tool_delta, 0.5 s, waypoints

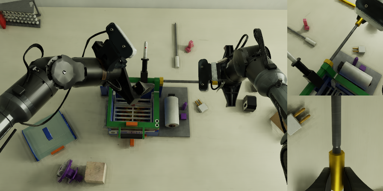R 252 742 387, 2 97 26, 1 -26 97, 15. L 6 592 333, 66 64 39, 53 -3 -85, 99. Camera 849, 3 91 42, 100 -4 0

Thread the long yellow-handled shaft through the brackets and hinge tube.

R516499500499501501494 L500500500500500500501
